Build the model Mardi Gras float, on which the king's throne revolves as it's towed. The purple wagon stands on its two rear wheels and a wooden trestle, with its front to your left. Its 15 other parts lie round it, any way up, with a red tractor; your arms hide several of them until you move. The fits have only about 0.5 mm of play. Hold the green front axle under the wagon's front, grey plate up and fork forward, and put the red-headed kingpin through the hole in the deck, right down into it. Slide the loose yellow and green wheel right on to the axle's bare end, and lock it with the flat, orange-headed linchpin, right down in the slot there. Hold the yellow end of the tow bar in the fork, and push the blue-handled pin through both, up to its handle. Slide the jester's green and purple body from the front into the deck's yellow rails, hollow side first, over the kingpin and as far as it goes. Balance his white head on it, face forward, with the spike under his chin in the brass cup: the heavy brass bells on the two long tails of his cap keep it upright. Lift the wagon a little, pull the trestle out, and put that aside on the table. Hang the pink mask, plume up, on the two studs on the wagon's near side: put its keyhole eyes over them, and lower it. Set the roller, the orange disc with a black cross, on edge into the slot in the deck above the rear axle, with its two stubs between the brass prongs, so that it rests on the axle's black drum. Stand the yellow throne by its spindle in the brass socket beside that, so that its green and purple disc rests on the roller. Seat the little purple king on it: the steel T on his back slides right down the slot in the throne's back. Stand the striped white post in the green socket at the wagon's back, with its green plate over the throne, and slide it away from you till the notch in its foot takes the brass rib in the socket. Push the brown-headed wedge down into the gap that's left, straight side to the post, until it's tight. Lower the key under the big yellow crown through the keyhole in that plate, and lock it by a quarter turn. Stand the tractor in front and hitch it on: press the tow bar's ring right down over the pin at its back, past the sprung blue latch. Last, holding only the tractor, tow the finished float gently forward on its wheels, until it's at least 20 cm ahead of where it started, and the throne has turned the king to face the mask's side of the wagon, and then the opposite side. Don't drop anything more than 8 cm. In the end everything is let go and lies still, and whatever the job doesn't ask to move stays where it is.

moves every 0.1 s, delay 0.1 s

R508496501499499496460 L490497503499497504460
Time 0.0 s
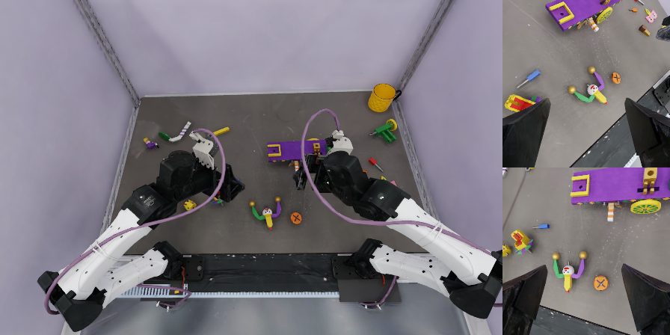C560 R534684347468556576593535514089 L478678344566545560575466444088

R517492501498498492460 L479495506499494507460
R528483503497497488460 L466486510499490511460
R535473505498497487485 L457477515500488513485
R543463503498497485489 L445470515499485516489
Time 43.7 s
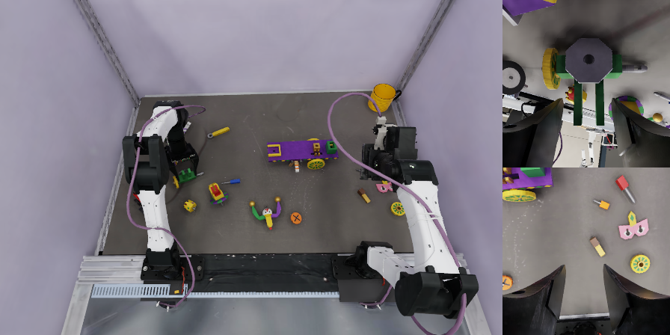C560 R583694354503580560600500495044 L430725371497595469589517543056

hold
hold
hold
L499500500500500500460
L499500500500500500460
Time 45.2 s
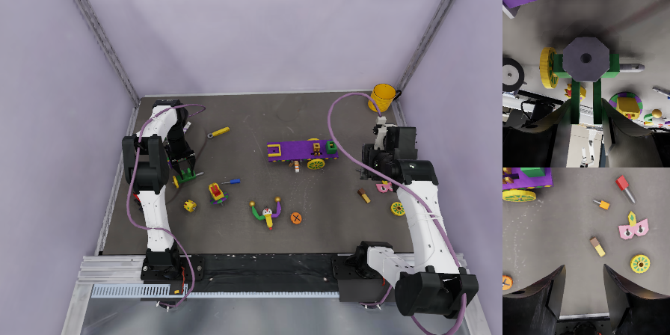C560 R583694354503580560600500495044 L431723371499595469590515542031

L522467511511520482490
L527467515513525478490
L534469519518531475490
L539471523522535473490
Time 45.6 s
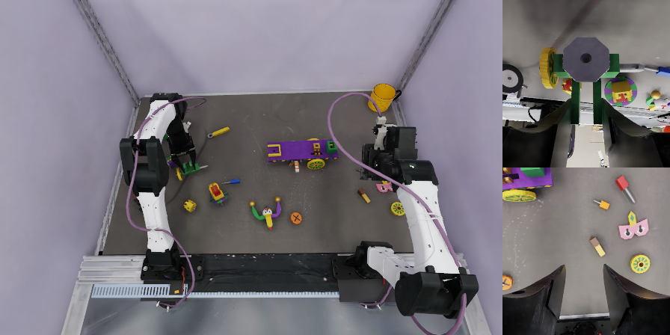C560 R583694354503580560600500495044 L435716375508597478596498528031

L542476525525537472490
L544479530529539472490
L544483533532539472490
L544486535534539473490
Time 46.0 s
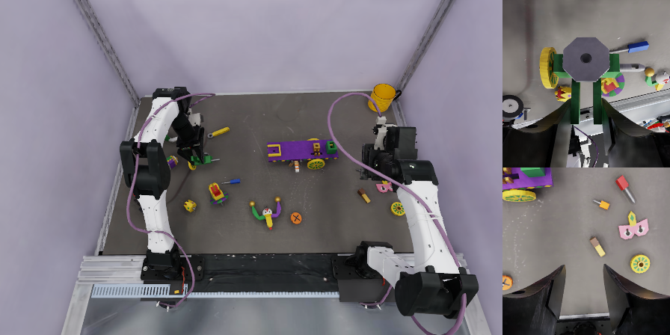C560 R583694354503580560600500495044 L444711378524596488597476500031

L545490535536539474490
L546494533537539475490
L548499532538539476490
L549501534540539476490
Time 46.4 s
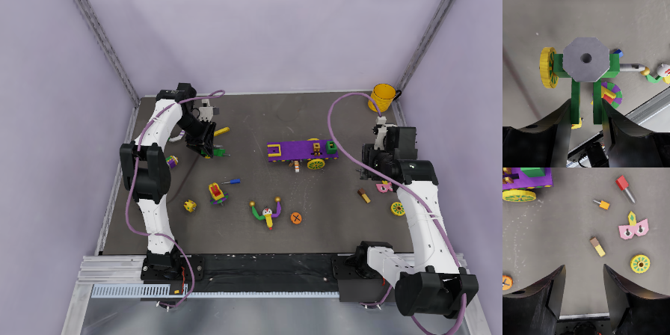C560 R583694354503580560600500495044 L455710386544590503581461456031

L550502534542539476490
L551502534544539476490
L552502532546538476490
L553501530548538476490
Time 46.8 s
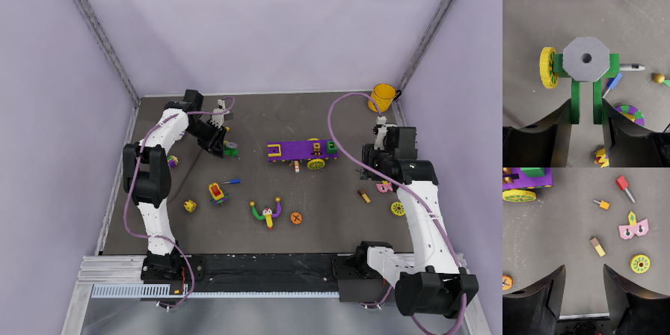C560 R583694354503580560600500495044 L464715389559580509559465427031

L553503527548537476490
L552503524548536476490
L547505520543531478490
L543508516537527480490
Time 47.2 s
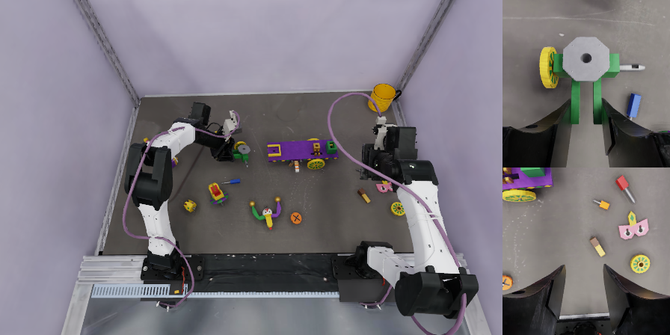C560 R583694354503580560600500495044 L474723392574566511528485405031

L539508513527519485490
L537511510518513488490
L534512505509509491490
L531512500504508493490
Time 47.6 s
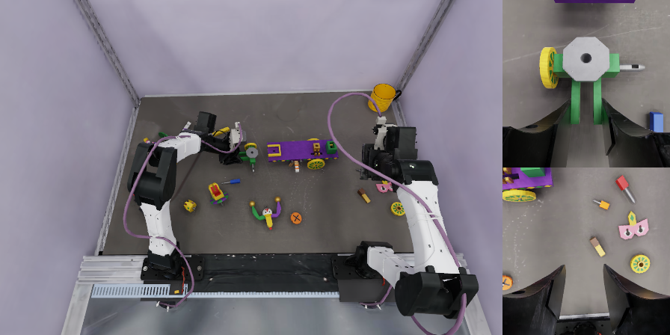C560 R583694354503580560600500495044 L483729393582556512510506401031

L524506501502506493490
L518502502502505493490
L513501502501504494490
L512501502501504494490
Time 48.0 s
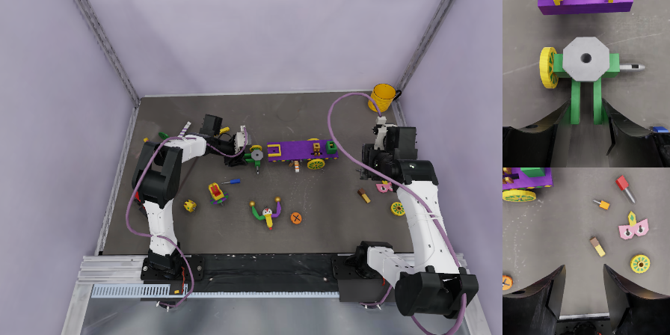C560 R583694354503580560600500495044 L487731392583555510507508401031

L512501502501504494490
L512501502501504494490
L510501502501503495490
L507500502501502497490
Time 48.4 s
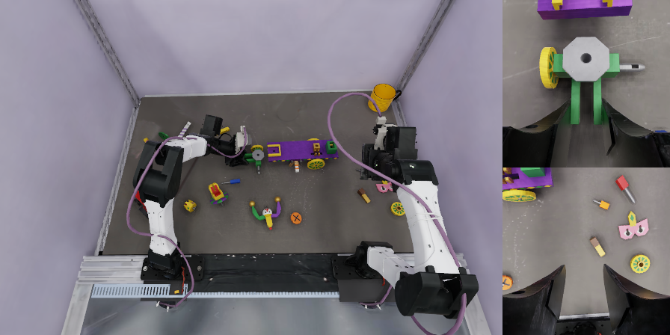C560 R583694354503580560600500495044 L488731393585552509506508401031

L504499501
L502499501
hold
hold
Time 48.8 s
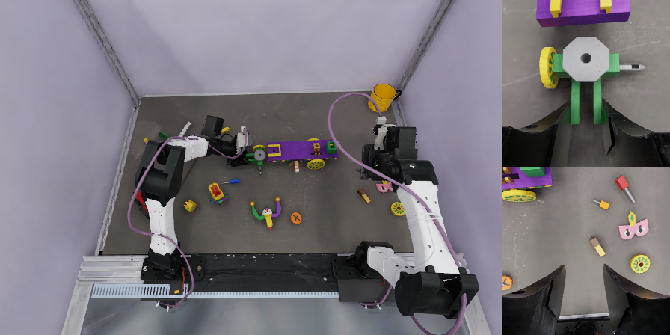C560 R583694354503580560600500495044 L490732393586550508504509400031

hold
hold
hold
hold
L503497503501499499490
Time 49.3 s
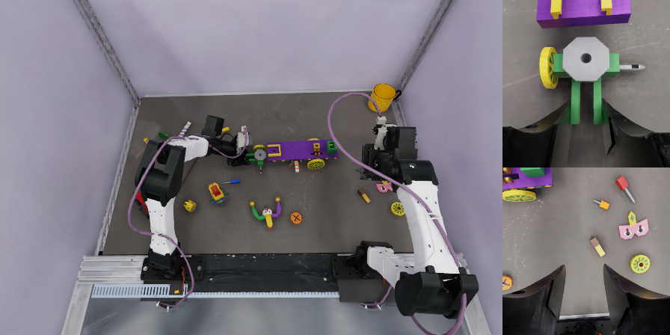C560 R583694354503580560600500495044 L490732393586550508505509400031

L508495505502499497490
L514495505502498496490
L519495506502498495490
L522496505502499496490
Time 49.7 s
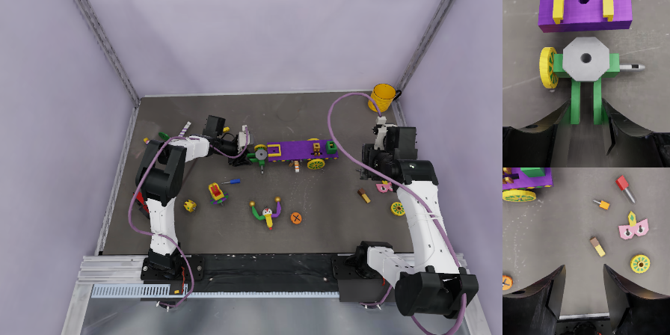C560 R583694354503580560600500495044 L492731393587549508506507400031

L522498504502499497490
L522498503501499499490
L522497504
L517496504499499500490
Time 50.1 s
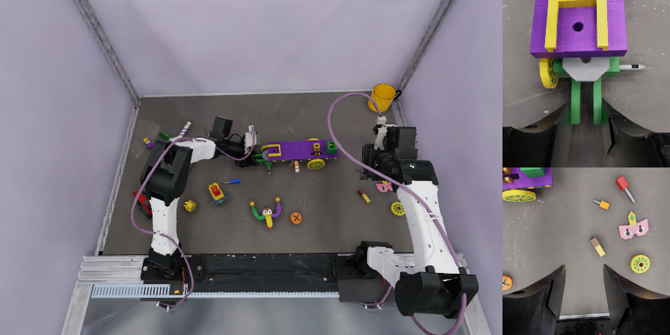C560 R583694354503580560600500495044 L499732392588547506505505400031

L513496505497499500490
L507495509498498500490
L503495509
L501496505
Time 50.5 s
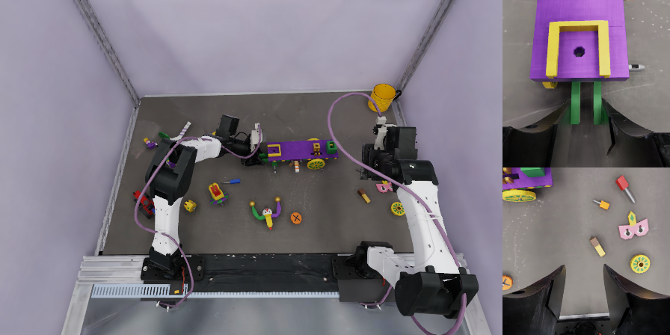C560 R583694354503580560600500495044 L504731392588546505504501400031

L500497504
L500497503
L500497504
L500497504
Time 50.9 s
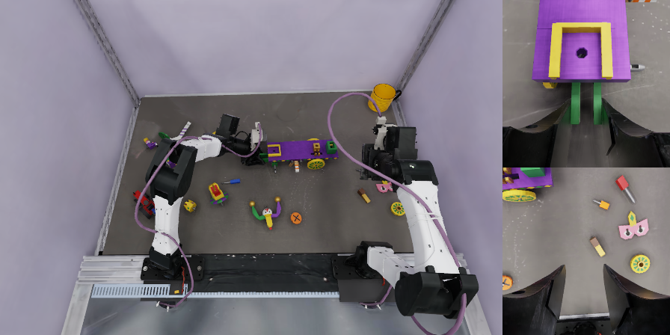C560 R583694354503580560600500495044 L504731392588547504505500400031

L500497504
L500497504
L500497504
L500498504
L500498504
L500498503
L500498503
L500497502
L501497502
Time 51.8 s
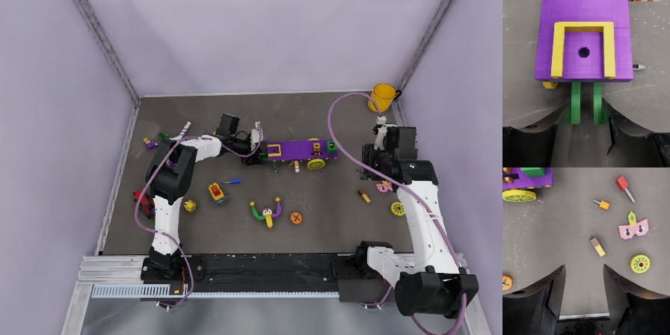C560 R583694354503580560600500495044 L503731393588547505506500400031

L501498501
L500498501
L500498500
hold
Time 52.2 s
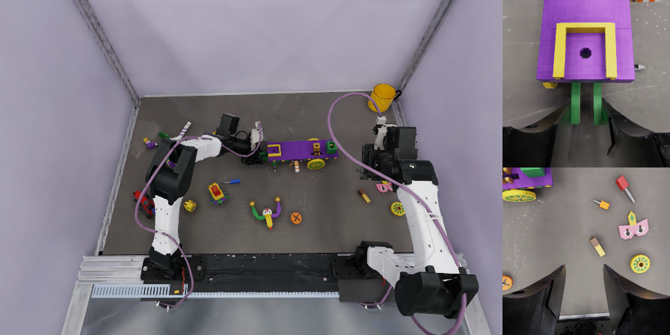C560 R583694354503580560600500495044 L504730393588547506506501400031

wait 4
R501498501498498498500 L499499501
R502495502496496496500 L498499502
R505494506493495494500 L498499502
R508492508491493493500 L498499502
R512493511487491490500 L498499502
R515496512484488488500 L498499502
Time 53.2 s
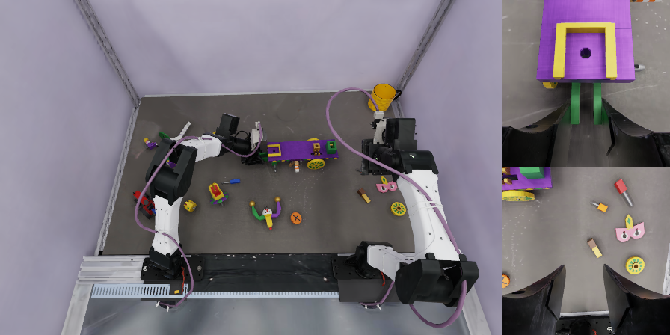C560 R584692358503583556600497499044 L504730393588547506506501400031

R519501519478483484500 L498499501
R523505523474479482500 L498499501
R527518533468474481500
R530528538463471482500
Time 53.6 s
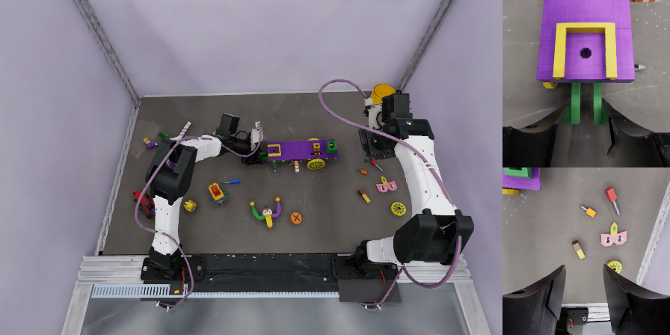C560 R588692368507591541598486515044 L504730393588547506506501400030

R530544539461470484500
R530554537461470487500
R525557527465473490500
R522553521470477493500
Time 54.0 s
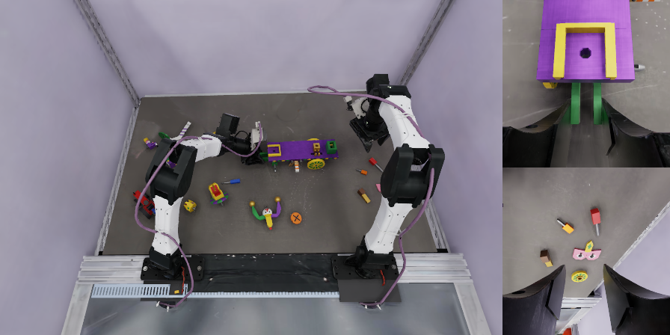C560 R595705384512598515589483542044 L504730393588547506505501400030

R516543513477483496500
R513535508483488497500
R509524497488493498500
R508516489491497499500
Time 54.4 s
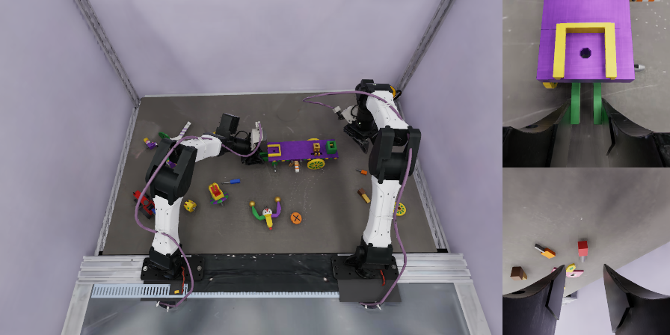C560 R600723394515599496579490560044 L504730393588547506505502400030

R506507487493498499500
R505504488494499499500
R503502489495499499500
R502502489495499499500
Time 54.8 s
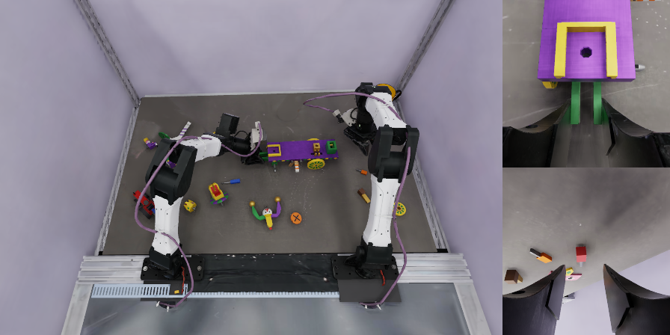C560 R601726394516598493578492562044 L503730393588547506506502400030

R502502489495499499500
R502501489495499499500
R502499491495499499500
R502499492496499499500
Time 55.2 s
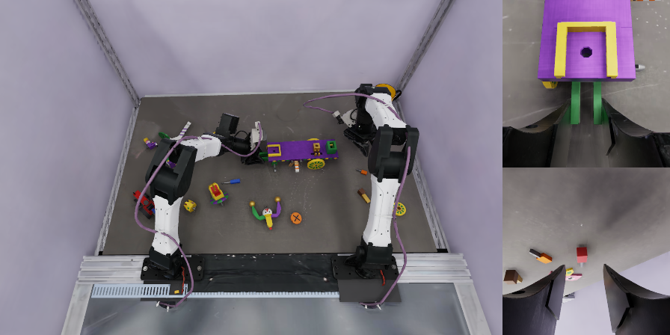C560 R601727393516598492578492562044 L503730393588547506506502400030

R501498493496500500500
R501499495
R500499497
hold
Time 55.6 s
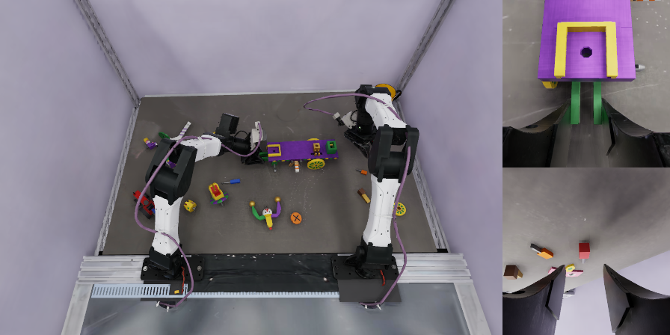C560 R602727391517598488577494563044 L503730393588547506506502400030

hold
R500501503
R500500503
R500500502
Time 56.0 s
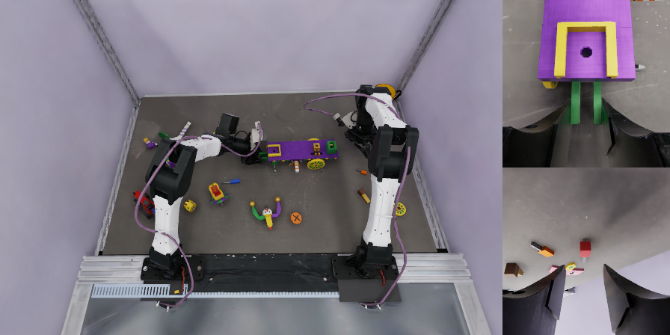C560 R602727391517598487578495563044 L503730393588547506506502400030

R500500502
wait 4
R501505499500501503500
R503508497500502506500
R506513496500503507500
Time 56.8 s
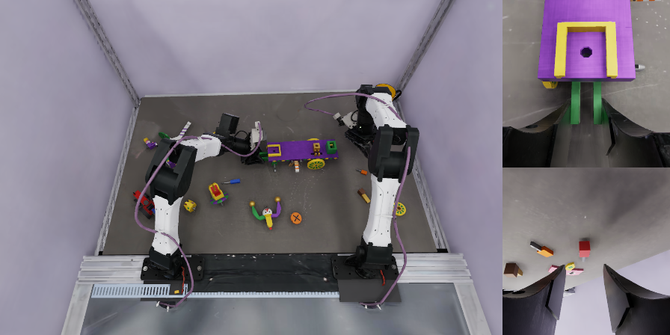C560 R602726391516598487578495563044 L503730393588547506506501400030

R508516496500503506500
R505521497500502504500
R501523498
R498524499
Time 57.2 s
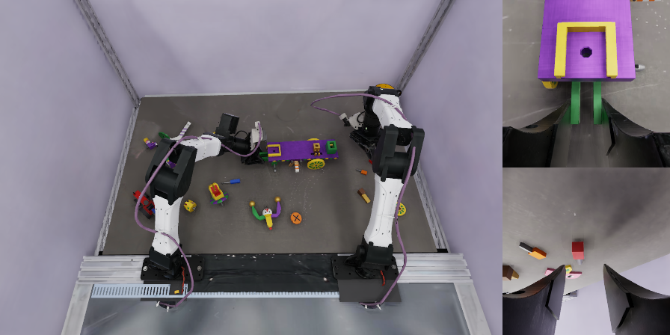C560 R606729390513598487581497559044 L503730393588547506506501400030

R497524498
R497521496499499502500
R498518494
R498512496
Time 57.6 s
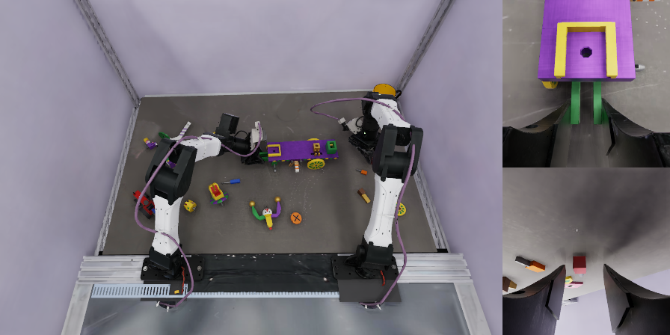C560 R606735389512598486580498560044 L503730393588547506506501400030

R498509497
R498505499
R497504499
R497504498
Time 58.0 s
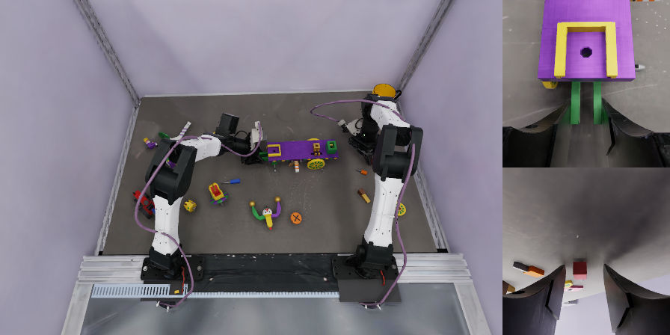C560 R606736389512598486580499560044 L503730393588547506506501400030

R497504498
R497504498
R498502498
R498501499
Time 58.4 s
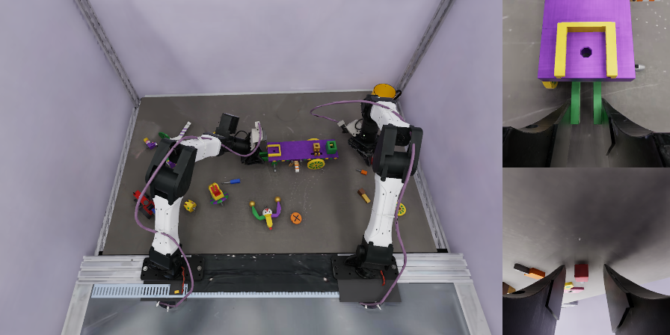C560 R606737389511598486580499560044 L503730393588547506506501400030

R498501499
R498501499
R499501499
R498501499
R499501499
R499501499
R499501499
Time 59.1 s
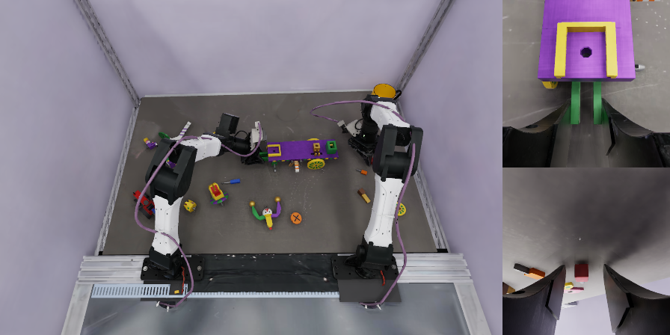C560 R606737389511598486580499560044 L503730393588547506506501400030

hold
R499501499
R497501498499500501460
R494501498499500501460
R496501499499500500468
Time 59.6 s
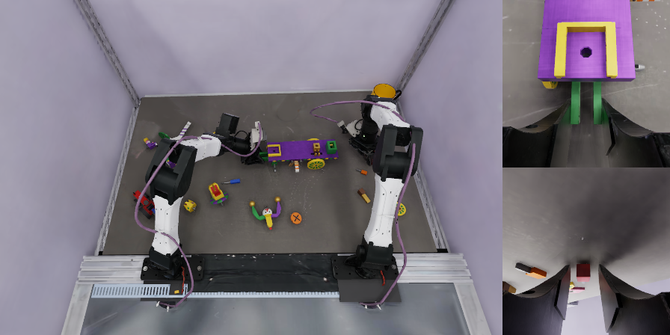C560 R606737388511598486580500560023 L503730393588547506506501400030

R495501500500500500486
R497500499499500500486
R497500498499500500486
R497496497
R496492496498501501490
R494487496499501502490
R492481497
R485473498502501505490
R479464499505501507490
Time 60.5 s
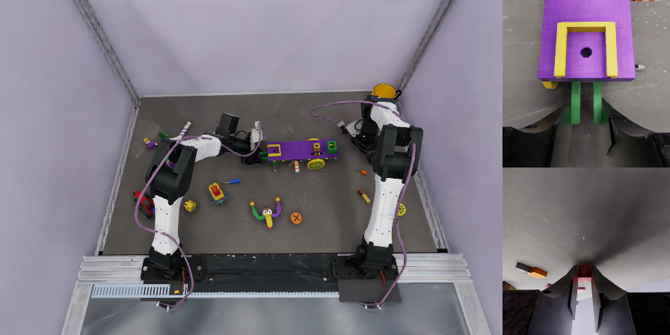C560 R605737388510598485580501560014 L503730393588547506506501400030

R470450503511501509490
R462438505515502511490
R451426506520501514490
R443421507523501518490
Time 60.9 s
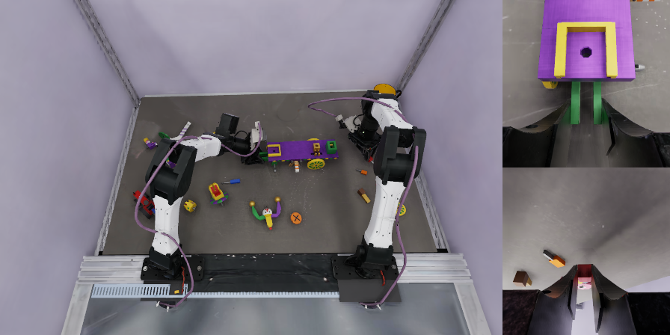C560 R598728388501600493579504561014 L503730393588547506506501400030

R436421507524500521490
R431422510526498524490
R427426513528496527490
R423430515530494529490
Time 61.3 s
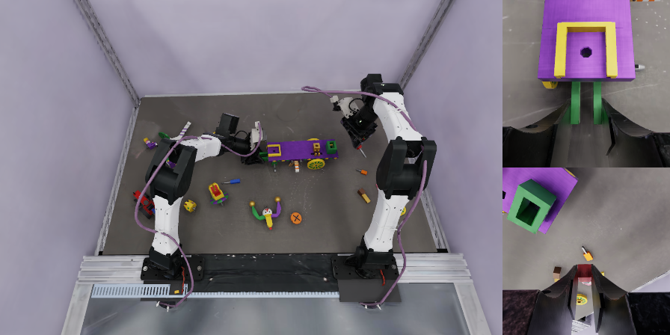C560 R581708390482597515577504564014 L503730393588547506506501400030

R417433519532490532490
R413433522535487534490
R408437523536483537490
R406440522538479538490
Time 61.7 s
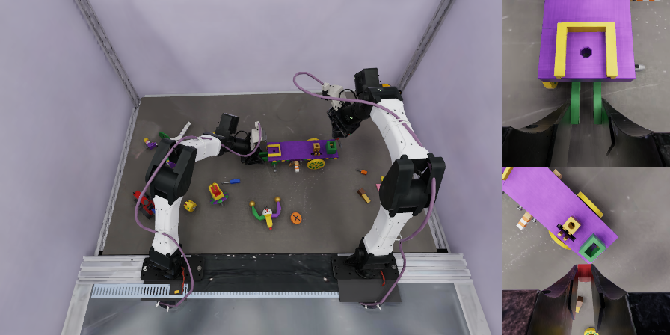C560 R559695392454582535568508573014 L503730393588547506506501400030

R407449519537476537490
R408454516536473536490
R414464511533472533490
R421471506530472531490
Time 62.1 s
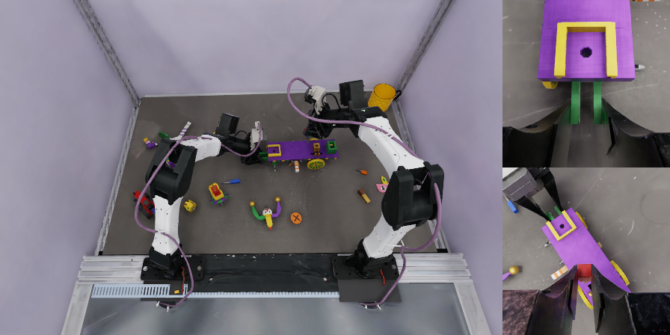C560 R537692393428557539552508585014 L503730393588547506506501400030

R434483504524476525490
R445496503518479520490
R460507504511486514490
R472512504507490509490
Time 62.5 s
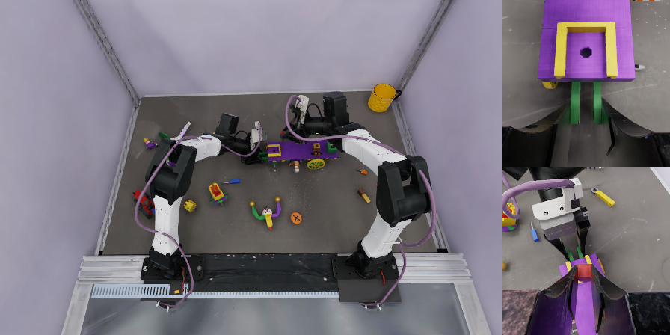C560 R516696392408531526527501596014 L503730393588547506506501400030

R483509503504495506490
R489507503502497504490
R492500503502499503490
R492495503502499503490
